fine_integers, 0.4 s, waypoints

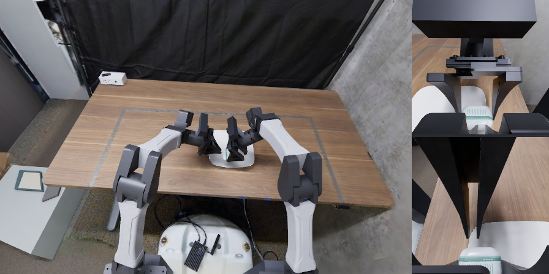R 448 -60 80, -4 73 -68, 100 2 -3, 58. L 440 -11 112, 0 -96 -29, -100 -1 4, 10. Camera -54 44 826, 62 0 -78, 4 -100 3
44790,-5991,7999,-17136,-17306,-7202,5837,44045,-1093,11206,14417,-13869,10316,985

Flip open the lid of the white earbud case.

44666,-5997,7799,-17131,-17300,-7146,1800,44776,-2727,10445,14703,-13909,10546,608
